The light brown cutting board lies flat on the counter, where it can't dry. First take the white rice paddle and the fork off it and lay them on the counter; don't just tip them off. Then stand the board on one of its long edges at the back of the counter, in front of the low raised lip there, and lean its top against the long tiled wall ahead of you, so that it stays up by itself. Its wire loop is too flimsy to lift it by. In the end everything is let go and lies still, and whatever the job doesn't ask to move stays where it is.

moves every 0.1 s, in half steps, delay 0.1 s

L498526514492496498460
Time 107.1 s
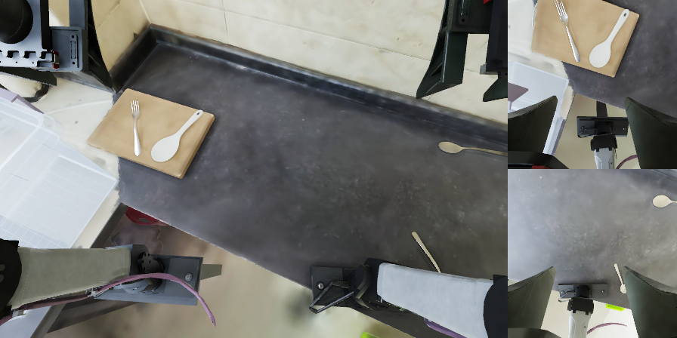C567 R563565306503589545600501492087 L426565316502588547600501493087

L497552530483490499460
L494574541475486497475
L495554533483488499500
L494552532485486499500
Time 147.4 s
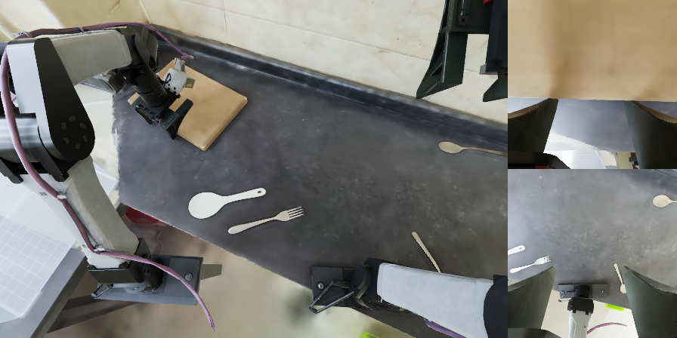C567 R563565306503589545600501492087 L427637340502600507582502443086

R446518521512518521500 L550508530504500491500
R445518514509518522500 L540508519502500492500
R435518511510524527500 L528480507499488493500
R427520519515528529500 L518454495499478493500
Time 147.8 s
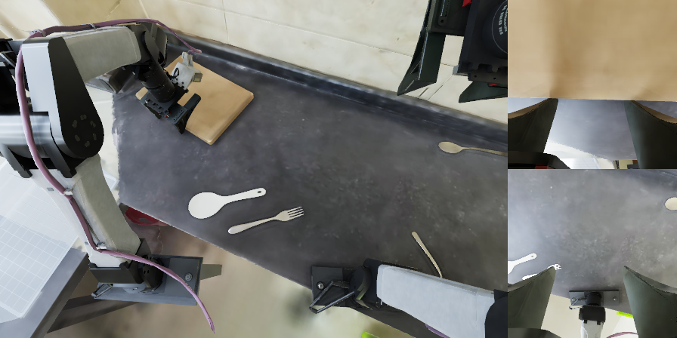C567 R558568309501587549599506487087 L431637344505599510581502442086

R437516512511524527500 L512450497499478493500
R436518510509526528500 L509452504503470493500
R430520518511530532500 L508450511505462494500
R441518512510524527500 L506456510507466494500
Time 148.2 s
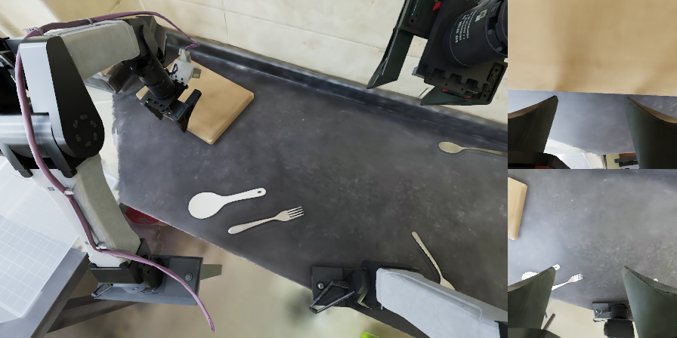C567 R549571312496583556596519478087 L433634343508599507585497448086

R442520510509528528500 L505458513507462494500
R434520518512532530500 L500460513505456494500
R446518512509526524500 L499460515507462494500
R448520511508530526500 L500462513505458494500
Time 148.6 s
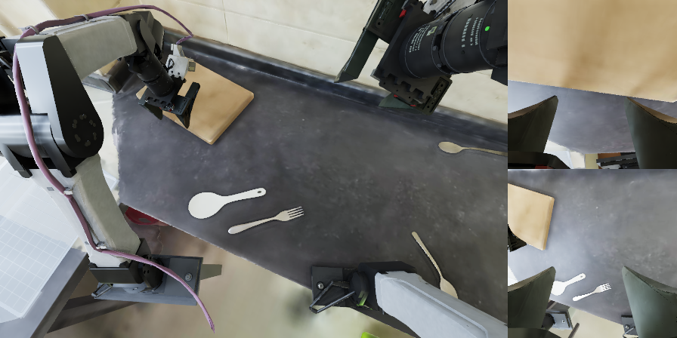C567 R536575317489576564588537471087 L435632344510599509593494464086

R442522519511534527500 L501466512503454493500
R452518513509528524500 L500466513504460495500
R452522513506532525500 L500466513504458495500
R447522519511534527500 L500468513503454493500
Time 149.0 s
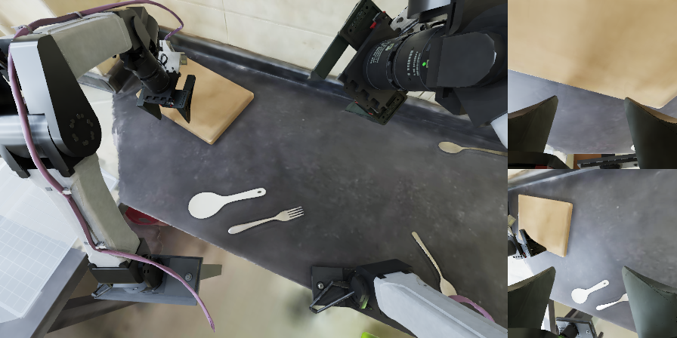C567 R527578319487571569580548465087 L435631345511599511597491479086

R456518514509530522500 L500468513504460495500
R458524514507530523500 L499468515505458494500
R452524522511532523500 L501468516505454494500
R459524516509528519500 L499468515505460494500
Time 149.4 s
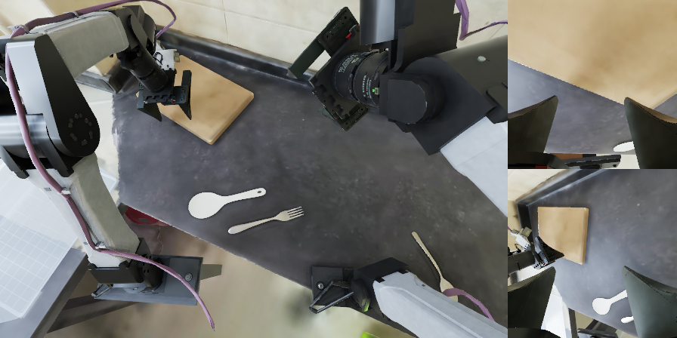C567 R516581323486564576568562460087 L436630345512599512599488499086

R458532518505528518500 L498466519505458494500
R454538527507528519500 L500464520507456494500
R456542523504524515500 L500464520506460496500
R457552522500526513500 L500464520507458494500
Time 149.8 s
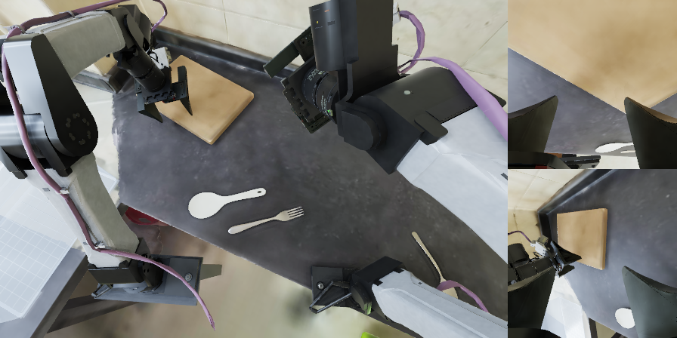C567 R506584327486557581557572459087 L436630346513598513597485517086

R452548526505526513500 L498462519507456494500
R456544523504524511500 L497462521507458494500
R458550522503524512500 L498460519507458494500
R451546528507526514500 L500460520509456495500
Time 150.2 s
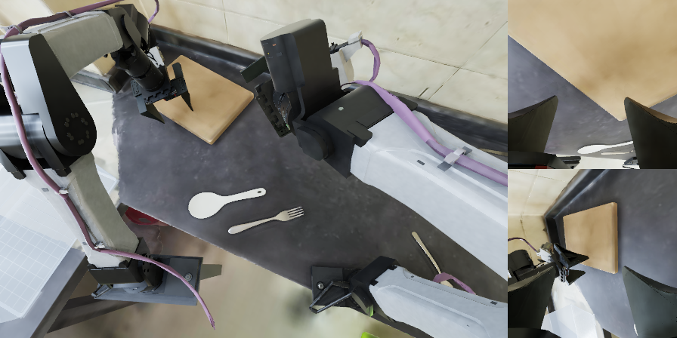C567 R496590331488554583547577457087 L437629347513598514592483534086

R458546522506524511500 L498460519509460495500
R457552522504524511500 L498458514506456496500
R455548525507524512500 L497460512504454495500
R458544522506522511500 L497462512506458496500
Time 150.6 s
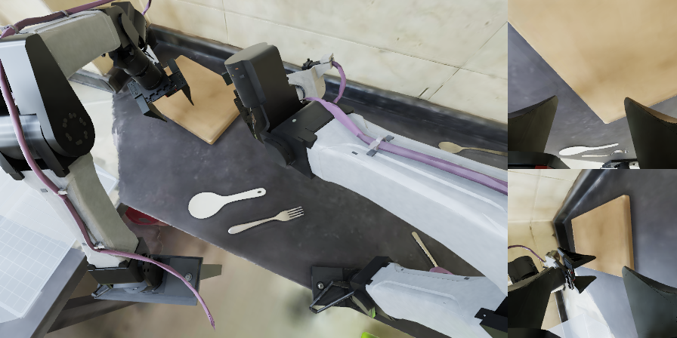C567 R486595335490549587537583457087 L437628349513598517584480550086

R456544523506522511500 L495464511506456496500
R449536529508524515500 L494466508504454495500
R450526527509522513500 L495472502503458495500
R453516529511522514500 L495480502502460496500
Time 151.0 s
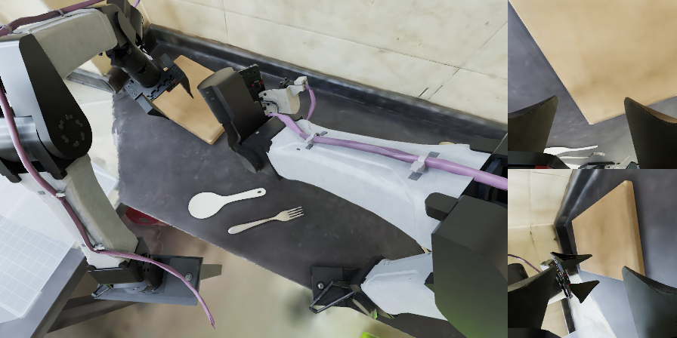C567 R477605338494547588528585456087 L438627352513597520573477564086

R460506530513520515500 L496482500502462496500
R461506526511518514500 L494482499504466497500
R468508520510516511500 L494482499503470499500
R474502517509514509500 L492480498502474501500
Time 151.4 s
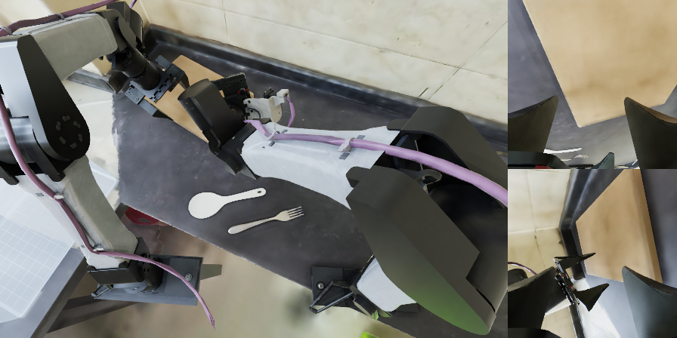C567 R470608341497544590520588458087 L438628352513597522562475574086

R479500517507514508500 L492480498502476501500
R482498516508512506500 L490480498502478501500
R482500514506510505500 L490480498504480502500
R481502511506508505500 L489480499504482502500
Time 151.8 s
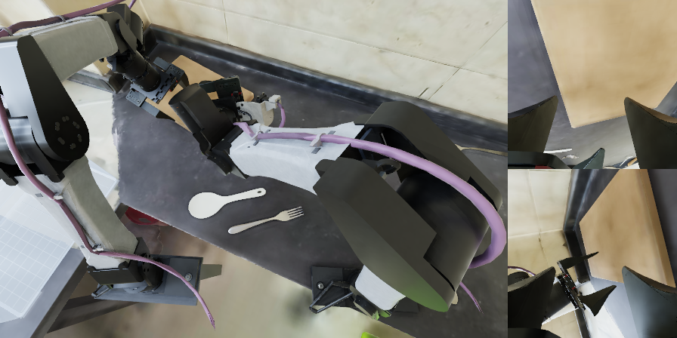C567 R466610343499542591515590459087 L439628353513597522556474579086

R481500511506508505500 L490480498503482504500
R480502510506508505500 L490480498503482504500
R485500508505508503500 L488480497503484504500
R490498506504506502500 L488478497503488504500
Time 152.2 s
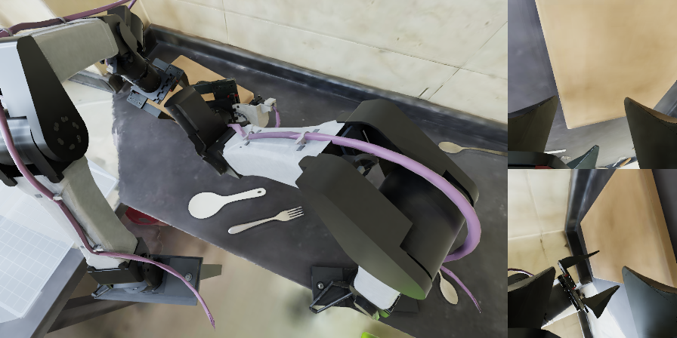C567 R464611344500541591512591460087 L439629353513596523551474582086

R495494506504506502500 L488476497505490504500
R495496506504504500500 L488476497505492504500
R496496505 L488476497505492504500
R496498505 L490480498502492505500
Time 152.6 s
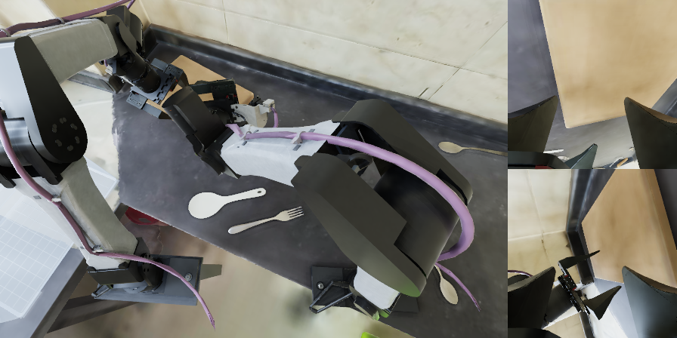C567 R464611344501540592511591460087 L439628353513596524549473583086

R496498503 L491492496500494504500
R496498503 L494502495
L496504494
L499502497
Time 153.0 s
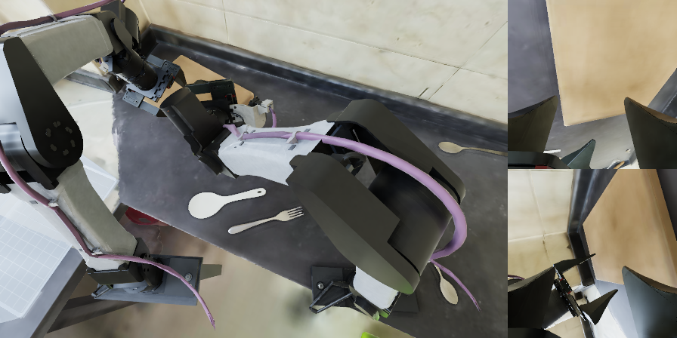C567 R463610345502539592511592461087 L438626353510596526547472584086

hold
hold
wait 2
L487506505500510500500
L472512509501518498500
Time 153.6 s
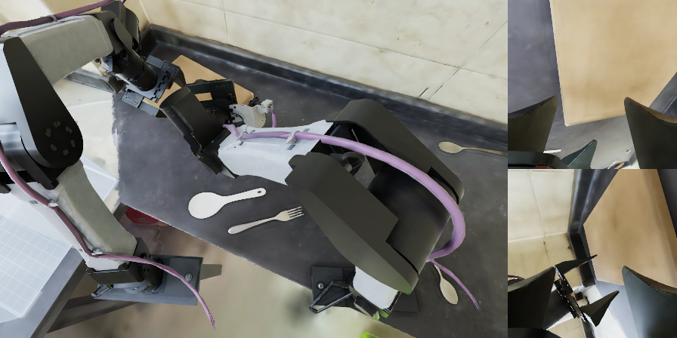C567 R463610345502538592510592462087 L437626352510596525547473584086

L465516514501524498500
L468524520504526497500
L490534517502524496500
L502540514500518496500
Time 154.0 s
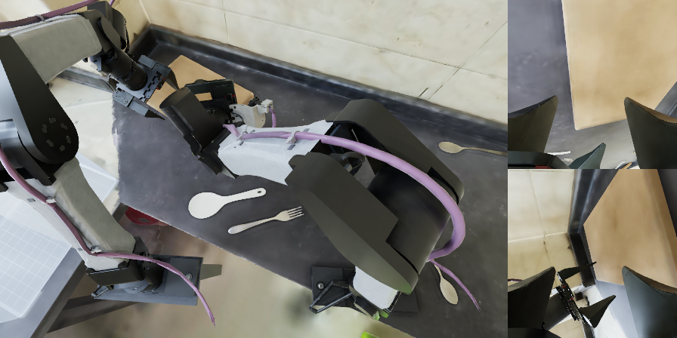C567 R463610345502538592510592462087 L431626353510596525551474582086

L508536517503514495500
L508536515503510495500
L513536515500508496500
L518542513495508496500
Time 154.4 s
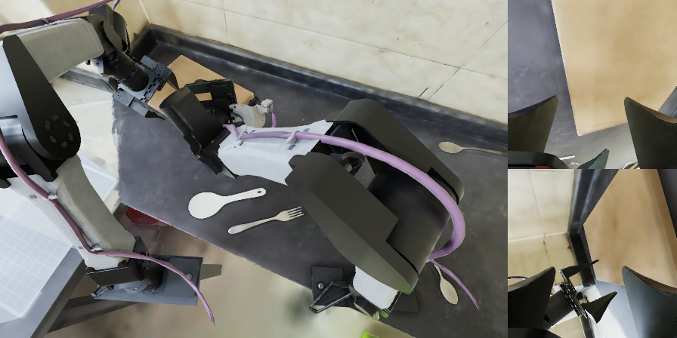C567 R463610345502538592511592462087 L430629354511596527555472579086

L526542519494508495500
L534536531495506496500
L540522541
L549514541502502496500
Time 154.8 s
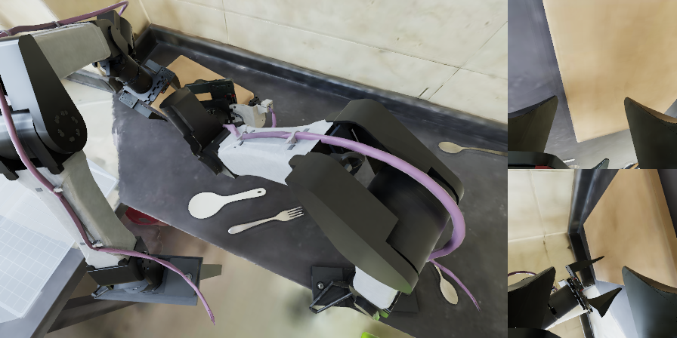C567 R463610345502538592511592462087 L431633356511596524555474579086

L549516536500498496500
L550516539500496496500
L554516536500492496500
L555516533500486496500
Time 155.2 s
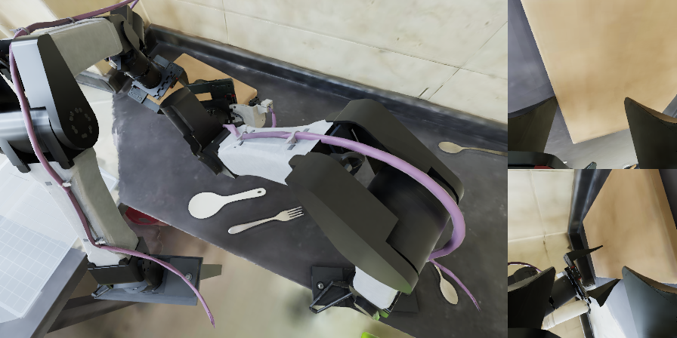C567 R463610345502538592511592462087 L437633360511596525555473579086

L554514530500482496500
L554514532500478496500
L553514534501476494500
L548514534503476495500
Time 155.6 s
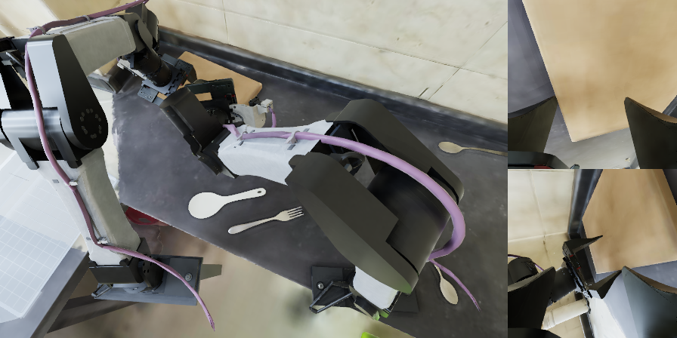C567 R463610345502538592511592462087 L442633361509596525549474583086

L541514530502480496500
L536514532502486496500
L530514534502490496500
L526516534502494496500
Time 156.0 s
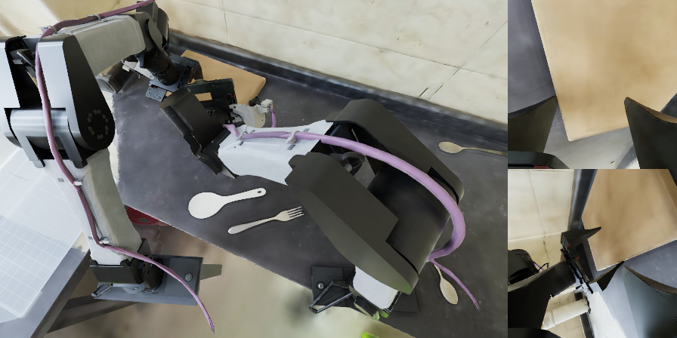C567 R463610345502538592511592462087 L447632363507596526540474588086

L523514535
L521514539
L521512539
L519512535
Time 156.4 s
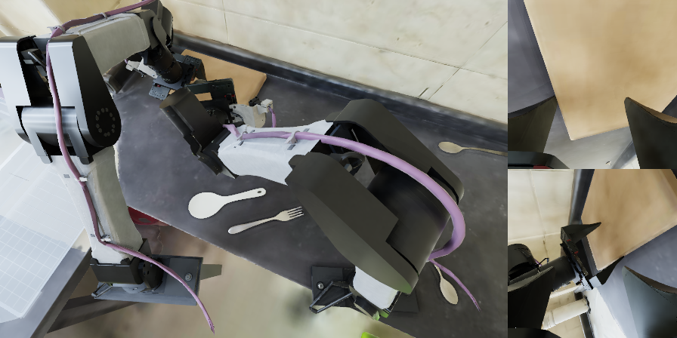C567 R463610345502538592511592462087 L449633365507597525538475589086

L516510532
L516510532505500498500
L517510530507500499500
L517510530507500499500
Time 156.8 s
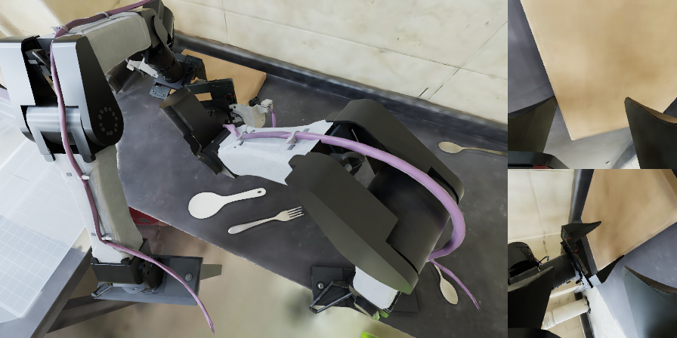C567 R463610345502538592511592462087 L449633366507597523538476589087

L517510530507500499500
L515510529507500499500
L515510529505500498500
L515510529505500498500
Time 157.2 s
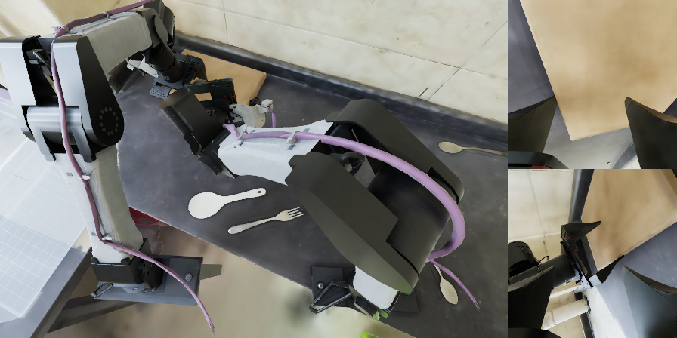C567 R463610345502538592511592462087 L449633366506597523538476589087

L515510529508500497500
L515508529508500497500
L516510527508500497500
R498512499 L514500531513498495500
R499524497 L511490532518498495500
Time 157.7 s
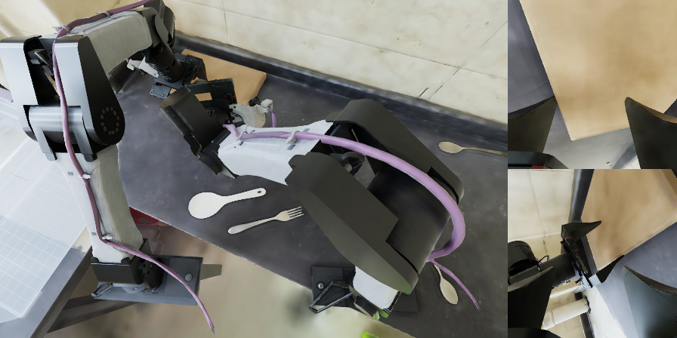C567 R463610345502538592511592462087 L449633366506597523538477589087

R498538495 L521478545524498491500
R502546492 L528464557528498487500
R505554489495502496500 L529458560528498487500
R510558489495502496500 L530452563531498486500
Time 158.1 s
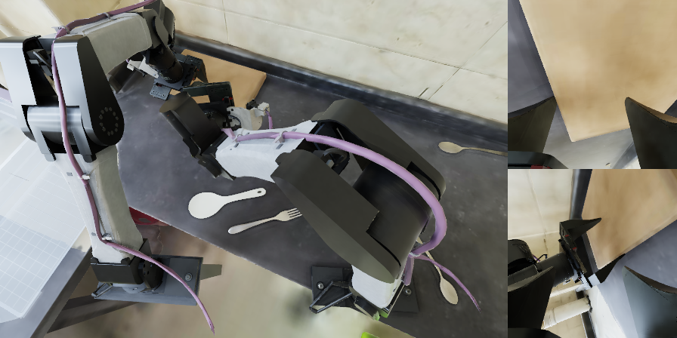C567 R461612346501537593509593463087 L449634366506597524538476589087

R512560488495502496500 L533440566534498485500
R514560489495504496500 L534428569534498483500
R515548487495504496500 L534420569532498484500
R515534487495504496500 L536412570531498486500
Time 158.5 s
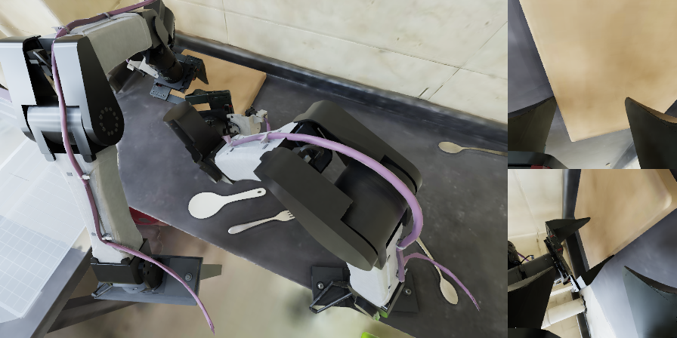C567 R460619345500537593510592463087 L449634366506597524538476589087

R518522491 L536408570528498487500
R517518492 L535408567526498488500
R517518492 L535418567523498489500
R519518493 L536430565518498491500
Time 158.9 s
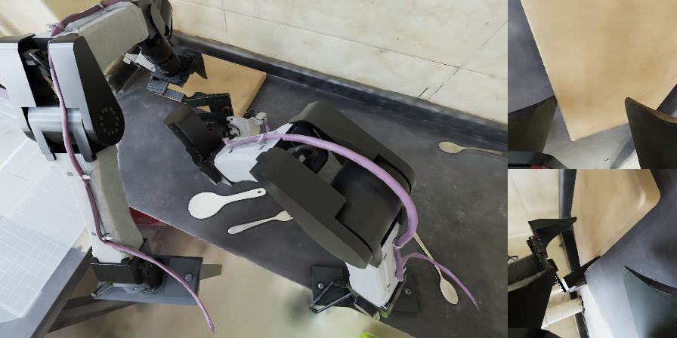C567 R460621345500538593510592462087 L449628366506597523538477590087

R516514494 L535438563517498492500
R511508496 L535444561517496492500
R507504499 L534446560517496492500
R504502500 L534448558515496492500
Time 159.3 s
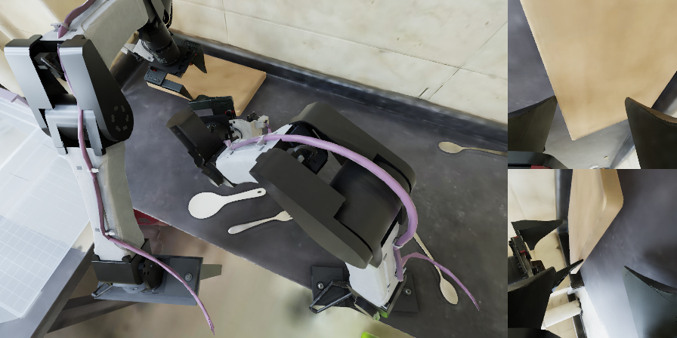C567 R461622344502539592510592461087 L449623367504598518539482590087

L533458557518496491500
L532468555520496490500
L531476552520496490500
L532478550520496490500
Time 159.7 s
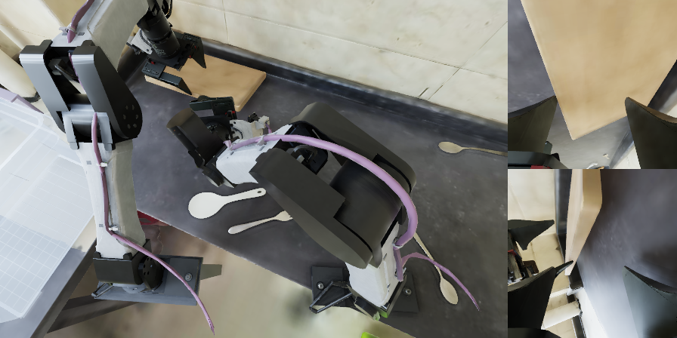C567 R462623344503539592510592461087 L450620368503599515539485591087

L532480550522496491500
L532480550523496489500
L532480550521496488500
L530480549520496490500
L532480550521496488500
R511500527 L532480550521496488500
R525500556502500501500 L532480550521496488500
R528502573504498500500 L532480550521496488500
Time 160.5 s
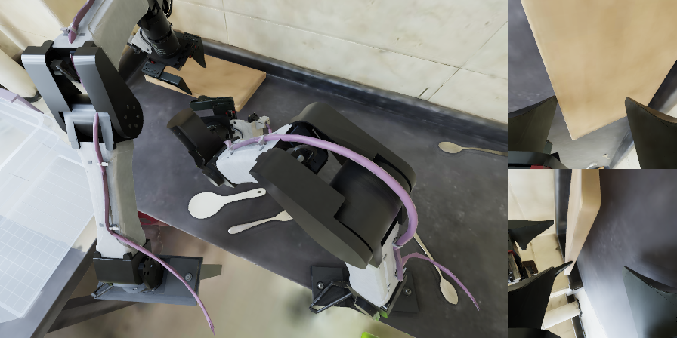C567 R462623344503539592511591461087 L450620368503599515539485591087

R526498576504496500500 L532480550521496488500
R512490568507492499500 L532480550521496488500
R498478547506492501500 L532480550521496488500
R491472533503492499500 L532480550521496488500
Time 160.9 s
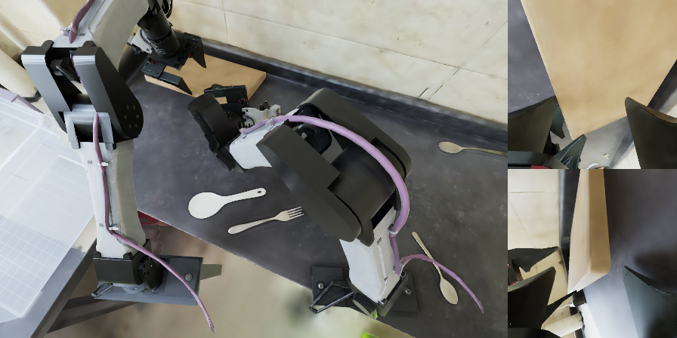C567 R469624354505537593509592463087 L450620368503599515539485591087

R487460523502492501500 L519476531511498494500
R488450521504494502500 L507472514502500501500
R493432525505494504500 L494448499511500496500
R496406531510498507500 L480442473514502493500
